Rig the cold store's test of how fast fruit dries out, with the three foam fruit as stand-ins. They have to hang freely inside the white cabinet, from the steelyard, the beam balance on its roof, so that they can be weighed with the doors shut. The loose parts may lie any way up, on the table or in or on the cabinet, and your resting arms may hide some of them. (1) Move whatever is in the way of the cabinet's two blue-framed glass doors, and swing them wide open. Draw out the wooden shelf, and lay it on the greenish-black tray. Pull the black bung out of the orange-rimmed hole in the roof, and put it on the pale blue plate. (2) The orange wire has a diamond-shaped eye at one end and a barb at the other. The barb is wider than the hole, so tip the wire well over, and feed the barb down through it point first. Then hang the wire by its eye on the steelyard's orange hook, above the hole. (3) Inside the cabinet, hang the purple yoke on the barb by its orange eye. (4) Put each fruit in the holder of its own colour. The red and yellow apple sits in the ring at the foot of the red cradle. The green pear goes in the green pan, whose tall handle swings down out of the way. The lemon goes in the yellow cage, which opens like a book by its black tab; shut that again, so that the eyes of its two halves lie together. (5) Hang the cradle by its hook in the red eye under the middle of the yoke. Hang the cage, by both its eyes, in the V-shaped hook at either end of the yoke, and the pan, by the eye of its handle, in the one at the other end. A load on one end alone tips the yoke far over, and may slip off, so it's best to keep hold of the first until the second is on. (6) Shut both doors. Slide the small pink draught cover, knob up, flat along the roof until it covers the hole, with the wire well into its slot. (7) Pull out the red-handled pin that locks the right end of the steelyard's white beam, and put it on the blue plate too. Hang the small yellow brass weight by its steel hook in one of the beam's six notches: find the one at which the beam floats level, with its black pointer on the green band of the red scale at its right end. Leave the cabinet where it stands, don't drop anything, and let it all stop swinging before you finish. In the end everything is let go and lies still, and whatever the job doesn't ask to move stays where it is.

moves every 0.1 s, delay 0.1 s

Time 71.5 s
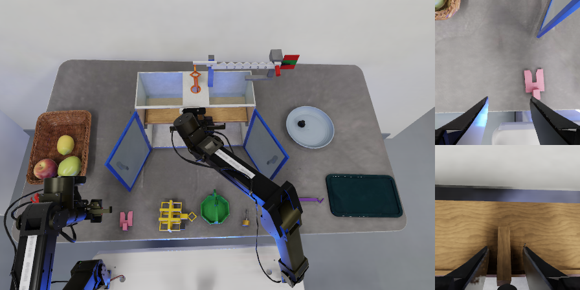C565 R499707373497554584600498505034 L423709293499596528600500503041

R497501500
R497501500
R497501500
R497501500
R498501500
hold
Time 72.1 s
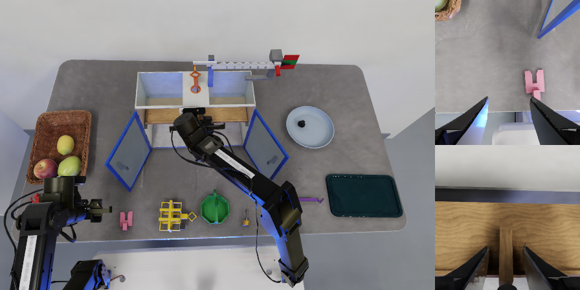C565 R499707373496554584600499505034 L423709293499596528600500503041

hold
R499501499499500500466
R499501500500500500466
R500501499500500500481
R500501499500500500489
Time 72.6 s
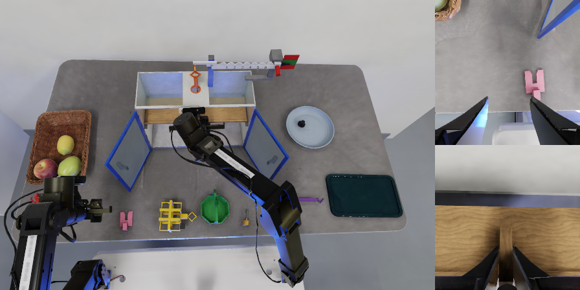C565 R498707373496554584600499506012 L423709293499596528600500503041

R500501499500500500489
R500501499500500500489
hold
hold
hold
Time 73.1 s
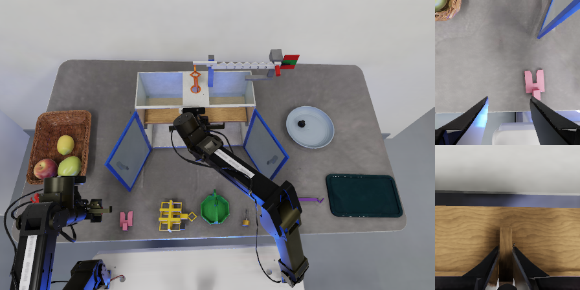C565 R498707373496554584600499506012 L423709293499596528600500503041

hold
R500501491
R501501483
R501500473
R501500467
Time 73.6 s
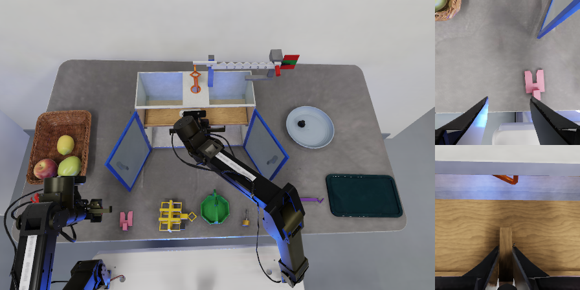C565 R499707369495554584600500505012 L423709293499596528600500503041

R501499461
R502498457
R502498453
R502497451
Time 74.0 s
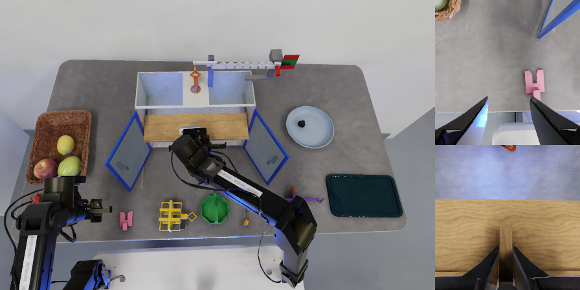C565 R499706354495554584600500506012 L423709293499596528600500503041

R504484452500496498490
R505472454499492497490
R506454457499487498490
R508444460499484498490
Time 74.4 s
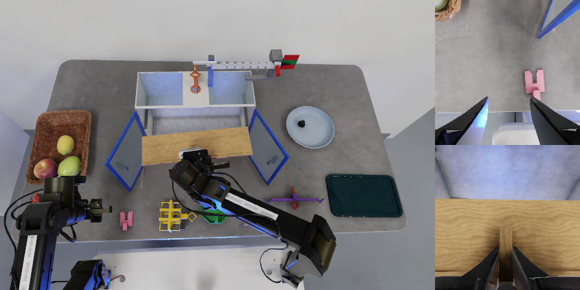C565 R501700335490556582599497514012 L423709293499596528600500503041

R517439468499485498490
R523437474500487499490
R535441483501491500490
R542443489501493501490
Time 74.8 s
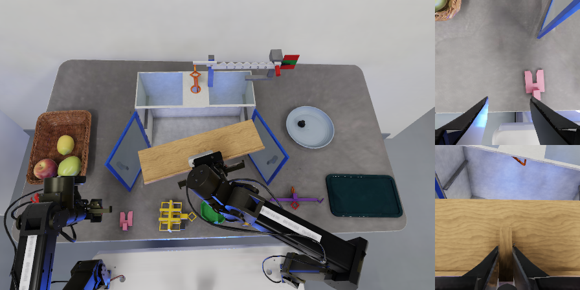C565 R507678323476558578595496532012 L423709293499596528600500503041

R552449497501497502490
R556456501500499503490
R562465504500501503490
R563471505500501502490
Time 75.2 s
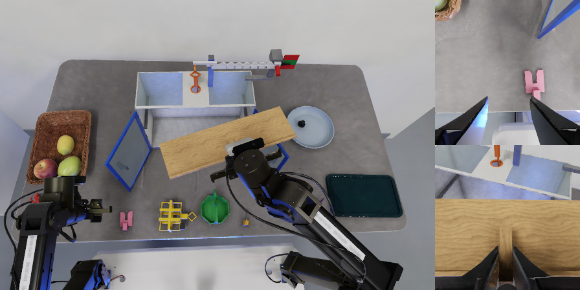C565 R527661324473558577594499534012 L423709293499596528600500503041

R565479505500502502490
R566485505500503502490
R566493503500503502490
R564498503501503502490
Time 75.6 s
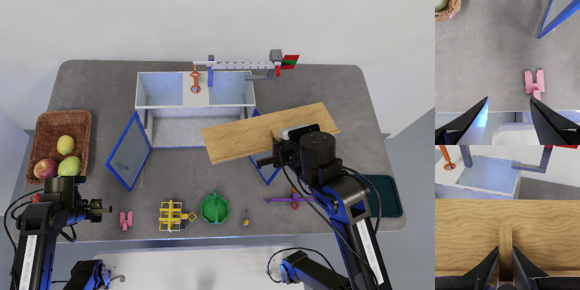C565 R555656328478560577596502526012 L423709293499596528600500503041

R563504502502502501490
R562508502502502501490
R560513500504501501490
R559515499505501501490
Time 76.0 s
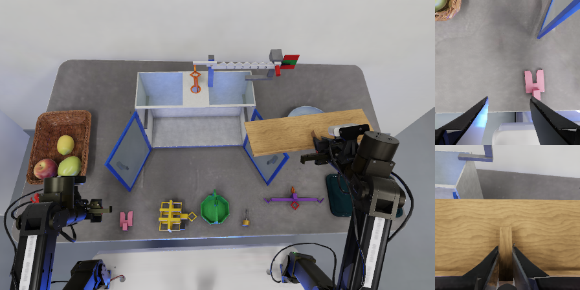C565 R582661330483561577598505517012 L423709293499596528600500503041

R558517497507500500490
R557517497508500499490
R555522493508500499490
R553525491508500498490
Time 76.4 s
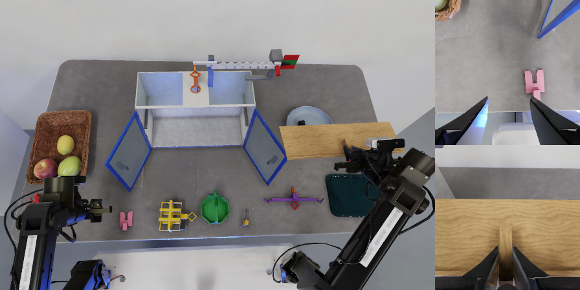C565 R607672328487559580599508511012 L423709293499596528600500503041

R551528489508500498490
R551529488508501497490
R547534487507500497490
R543538487506500496490
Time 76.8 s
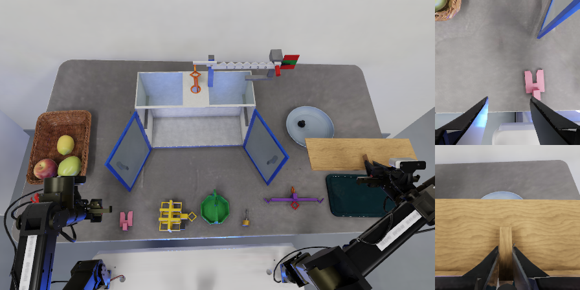C565 R628687323491556583599509505012 L423709293499596528600500503041

R539542487506499496490
R538544486505500496490
R536545487505500496490
R535547487504500496490
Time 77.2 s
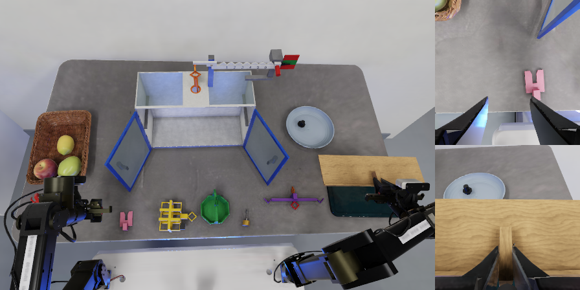C565 R644708317494555583600508502012 L423709293499596528600500503041

R534549488504500496490
R532550489503501496490
R527546491503501496490
R524541493503500496490
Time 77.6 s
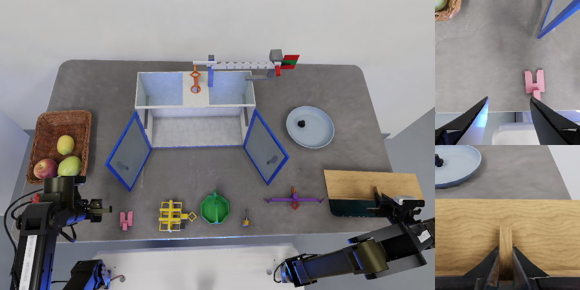C565 R656731311497556583600506499012 L423709293499596528600500503041

R516529496504500497490
R508520499504499498490
R504514502504499498490
R502513503504499499490
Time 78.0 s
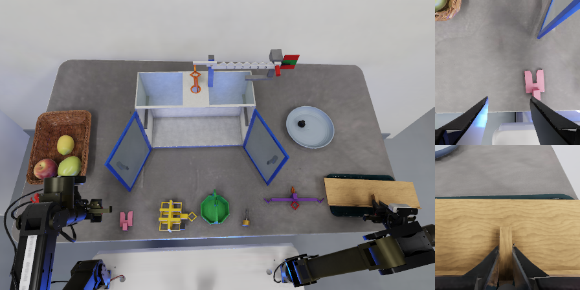C565 R661744309499556583600504498012 L423709293499596528600500503041

R500505503504499499490
R500500502
R498498502
R498498501
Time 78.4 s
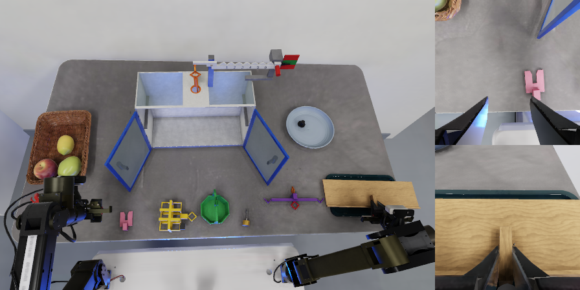C565 R662747310500554584600501499012 L423709293499596528600500503041

R498498501
R498498501
R498498502
R498498502
R498497501
R498497501
R498498501
R498498501
R498498501
R498497501502500502521
R498498501502500502521
R498498501501499502516
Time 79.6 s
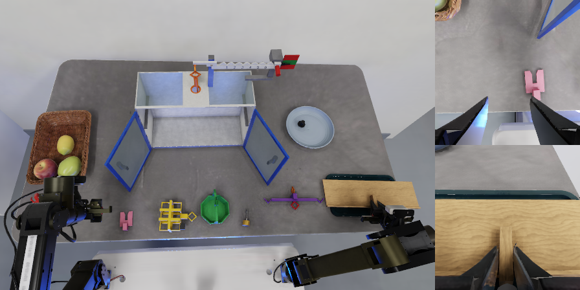C565 R662747310500554584600501499022 L423709293499596528600500503041

R498498501
R499498501
R501497501
R501497501
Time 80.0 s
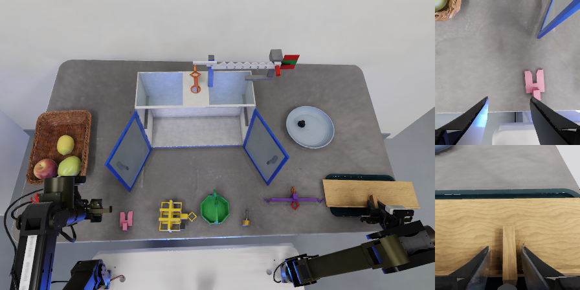C565 R661747310499554584600504499031 L423709293499596528600500503041

R501497501
R501497501
R501497501
R501497501
R501497501
R500498501
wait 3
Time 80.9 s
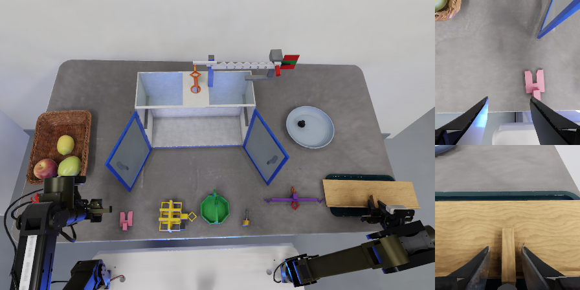C565 R661747310499554584600503499031 L423709293499596528600500503041

R500486495 L510497500498502501515
R500473490 L520493501497504503515
R498465487 L531490501494505504525
R494467488499500500500 L538488500492505505518
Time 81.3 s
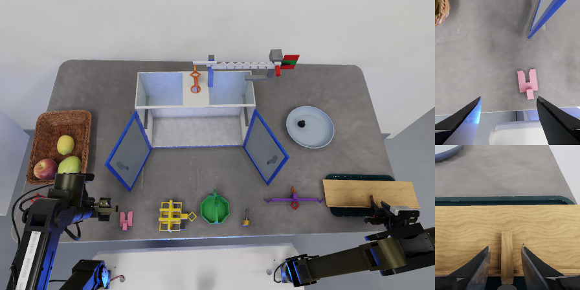C565 R662741308499553585600503499031 L429707294499596526600502497058

R471480496490500503500 L547493499490504506509
R451490503481501505500 L552498498489502508500
R438500507474501506500 L553515498490498505514
R436505506472502505500 L552530499492494502514
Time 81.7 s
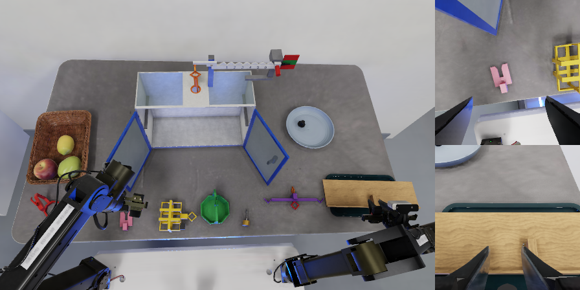C565 R650732307497564576600504500031 L448705296494599514599508487074

R436506504471502504500 L546537501494492499508
R437505504471502503500 L541539503495492496500
R438504503471503501500 L533536503495493496500
R438503501471503500500 L530532503495494496500
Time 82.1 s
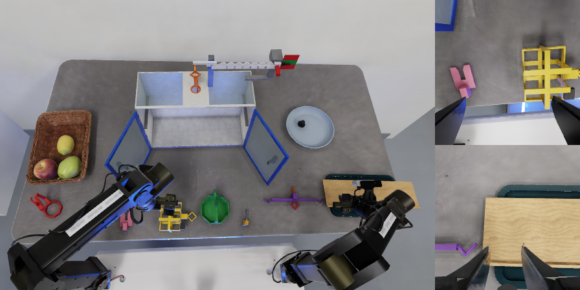C565 R624733311494587549600506501031 L465718297494600505600506494085

R443502500474503499500 L524527502495496497500
R449501500477502498500 L520522501495497498500
R459499501481502497500 L513516500496497499500
R464499502484502497500 L510512499497498500500
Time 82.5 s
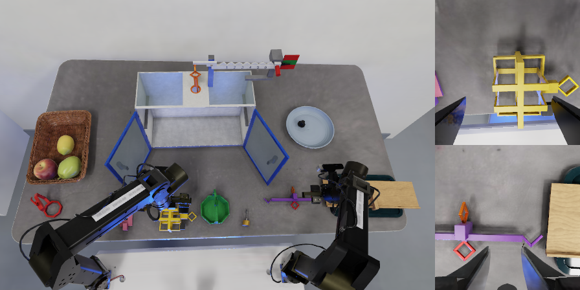C565 R601734312494598520600505503031 L474728298498600499600502498085

R472499501487502497500 L505507500
R478499501490502496500 L502505499
R486498500493502496500 L500502499
R490498500495502497500 L499502499
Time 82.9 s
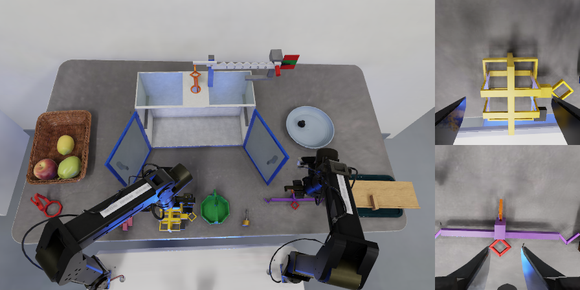C565 R590734313496600504600504503031 L477730299499600498600501499085

R496498499496501497500 L498502499
R499499499498501497500 L498501499
R502498499499501497500 L498501499
R503498500 L498501499
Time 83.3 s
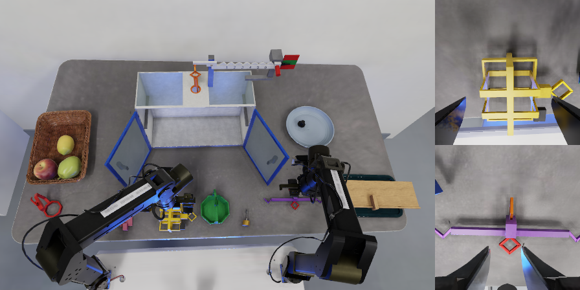C565 R587734313497600500600503502031 L477731299499600498600501499085

R503498500 L498501499
R503499500 L498501499
R504499500 L498501499
R504499500
R504498499
R504498499
R504498499
R504498500
R504498500
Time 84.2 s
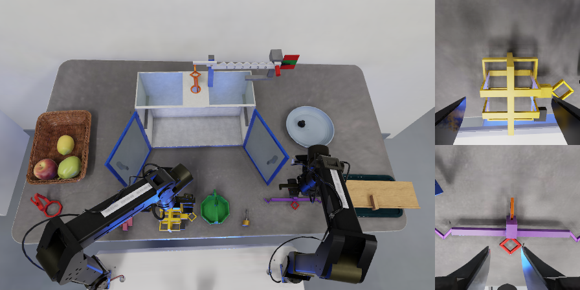C565 R587734313497600500600503502031 L477731299499600498600501499085

R503499500
R502499500
R502499499
R502499499 L500510500
R502499499 L501520501
R502499499 L501516501
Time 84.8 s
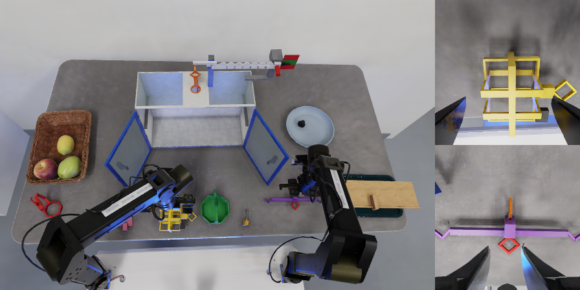C565 R587734313498600500600502502031 L476733298498600497600502499085

R502499499 L502513503501500498500
L502514503
L502515502
L503510501
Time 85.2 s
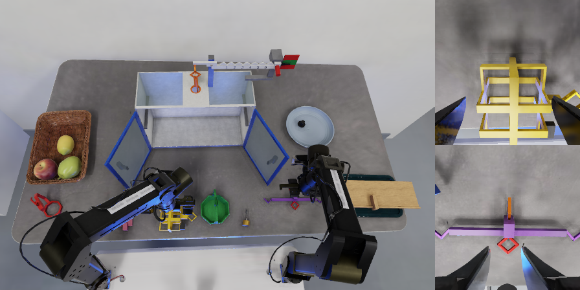C565 R587734313498600500600502502031 L476739299498600497600502500085

L502508500
L502508500
L502509500
L502508501
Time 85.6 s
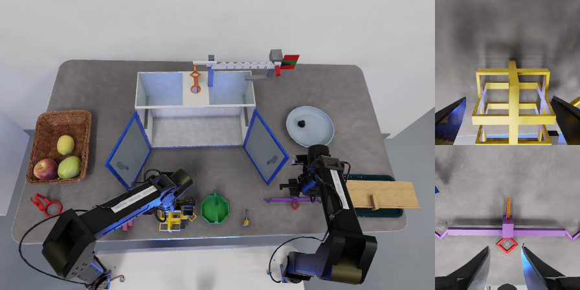C565 R587734313499600500600501502031 L476742299499600498600501500085

L502508500
L502508500
L502506500
L501503500
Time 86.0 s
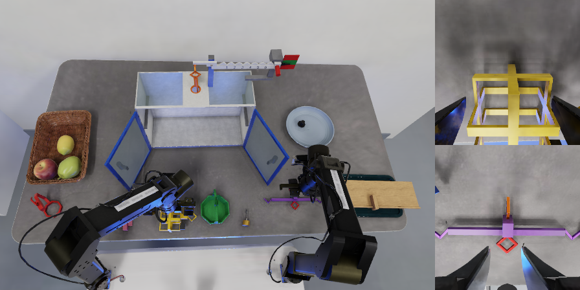C565 R587734313499600500600501502031 L477745299499600498600501501085

hold
hold
hold
hold
hold
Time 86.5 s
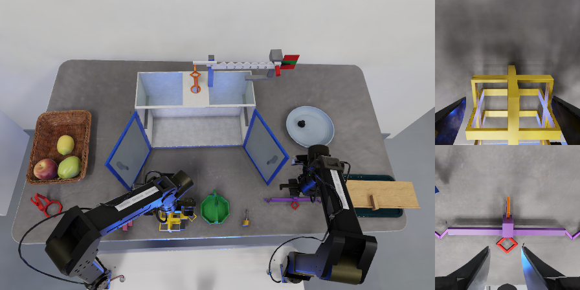C565 R587734313499600500600501502031 L477745299499600498600501500085

hold
hold
L501500500499500499460
L501500500499500500460
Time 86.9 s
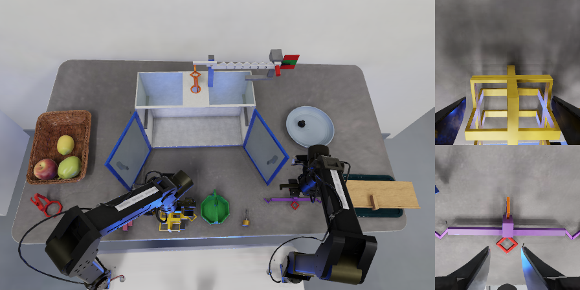C565 R587734312499600500600501502031 L477745299499600497600501500078

L500500500500500500460
L500500500500500500460
L500500500500500500460
L500500500500500500460
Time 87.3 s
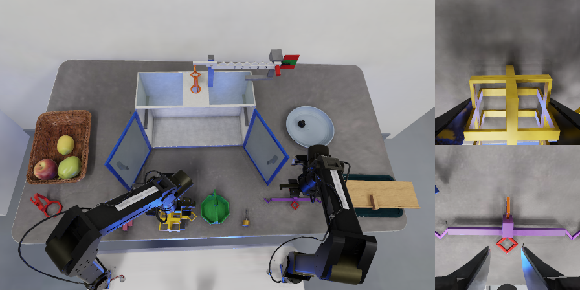C565 R587734312499600500600501502031 L477745299500600497600500500070

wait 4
L500486501
L500471501500502500490
L499473506500512500490
L497485509500522501490
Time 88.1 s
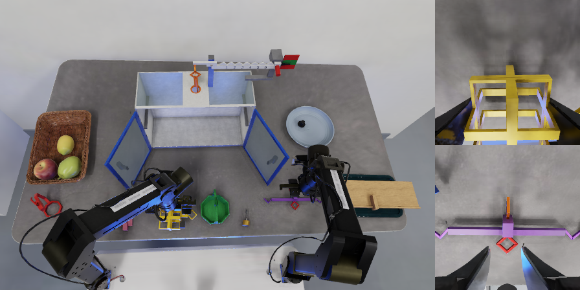C565 R587734312499600500600501502031 L477739300501600498600499497070

L496496512499530502490
L497499514500534501490
L497500516500535500490
L497500517500536500490
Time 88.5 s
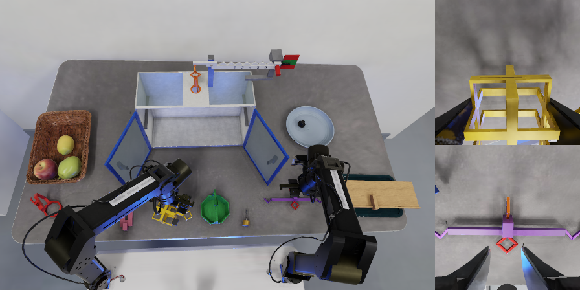C565 R587734312499600500600501502031 L476737304499600497593499463070

L498500517500536500490
L498500516500537500490
L498500516501537500490
L498500516500536500490
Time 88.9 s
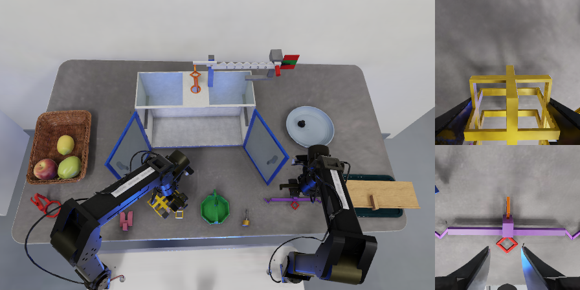C565 R587734312499600500600501502031 L475738311499600497568499427070

L498500516500536501490
L498501515500536501490
L498501515500537500490
L498500516499537500490
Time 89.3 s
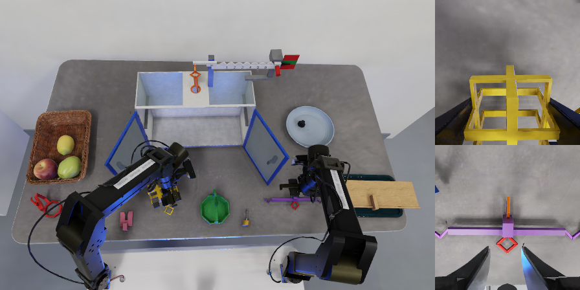C565 R587734312499600500600501502031 L474738317497600498530499405070

L498500516499536500490
L498501515499536500490
L498501514499536500490
L498501514499537500490
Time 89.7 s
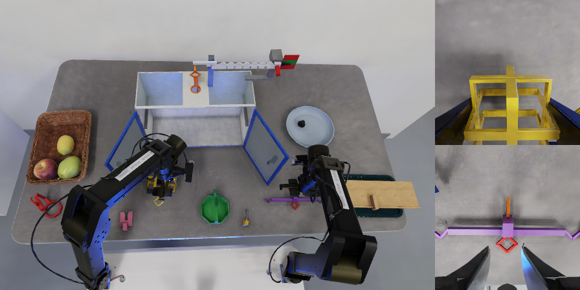C565 R587734312499600500600501502031 L473738323497600499486498401070

L498502514499536500490
L498504513499534500490
L499509508499524500490
L500513504499514500490
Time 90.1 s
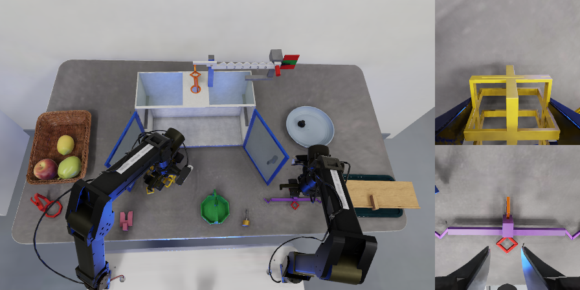C565 R587734312499600500600501502031 L471739328497600499448498415070

L501518501499507500490
L501521499499503500490
L501514499
L501506499
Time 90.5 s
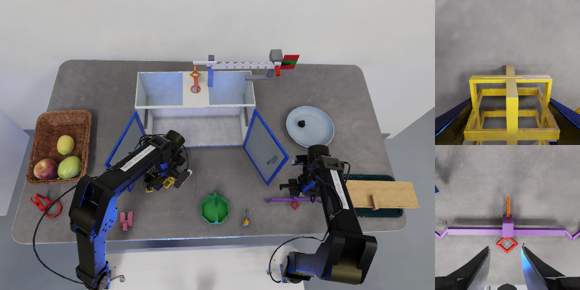C565 R587734312499600500600501502031 L471745329497600499440498420070

L501503499
L501503499
L501503498
L500503498
